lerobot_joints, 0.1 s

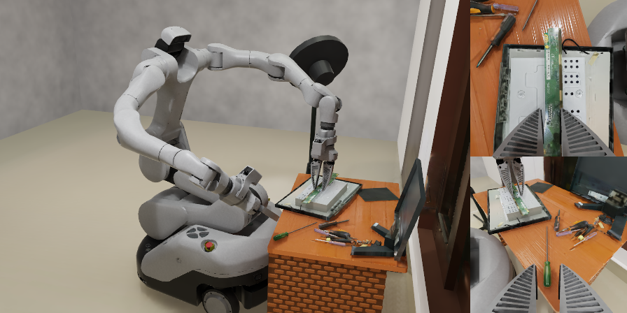R joints -38 -67 -41 -75 37 -7 63, 424 -271 108, 32 70 -64, 91 -42 0, 35. L joints -18 22 108 -60 -29 32 -65, 456 105 78, -1 -14 -99, -100 0 1, 27. Base. Camera 1047 -1579 847, -47 81 -34, 86 51 0
{"right_j1.pos": -38.2, "right_j2.pos": -66.7, "right_j3.pos": -40.9, "right_j4.pos": -75.1, "right_j5.pos": 36.8, "right_j6.pos": -6.8, "right_j7.pos": 63.0, "right_grip.pos": 29, "left_j1.pos": -18.0, "left_j2.pos": 22.4, "left_j3.pos": 107.5, "left_j4.pos": -60.3, "left_j5.pos": -28.9, "left_j6.pos": 32.4, "left_j7.pos": -65.0, "left_grip.pos": 22, "forward.pos": 0.0, "left.pos": 0.0, "turn_left.pos": 0.0}

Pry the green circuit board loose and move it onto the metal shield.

{"right_j1.pos": -38.2, "right_j2.pos": -66.7, "right_j3.pos": -40.9, "right_j4.pos": -75.1, "right_j5.pos": 36.8, "right_j6.pos": -6.8, "right_j7.pos": 63.0, "right_grip.pos": 30, "left_j1.pos": -18.1, "left_j2.pos": 22.1, "left_j3.pos": 107.7, "left_j4.pos": -59.8, "left_j5.pos": -29.1, "left_j6.pos": 32.0, "left_j7.pos": -64.7, "left_grip.pos": 0, "forward.pos": 0.0, "left.pos": 0.0, "turn_left.pos": 0.0}
